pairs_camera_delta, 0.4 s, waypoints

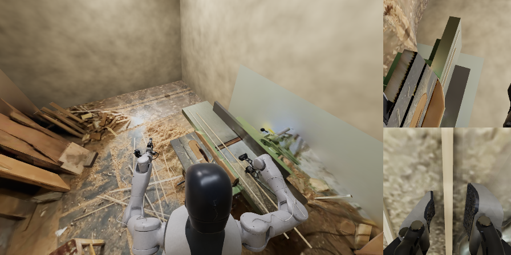R 459 361 1193, -12 53 84, 88 -33 34, 32. L -328 145 1211, -2 -44 90, -5 -89 -45, 121. Camera 1113, 2 -69 -72

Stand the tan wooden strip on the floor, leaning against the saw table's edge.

R: position x=+0 y=+0 z=+0 rotation rx=-0.1 ry=+0.0 rz=+0.0 grip=-32 | L: position x=+0 y=+0 z=+0 rotation rx=+0.0 ry=+0.0 rz=+0.1
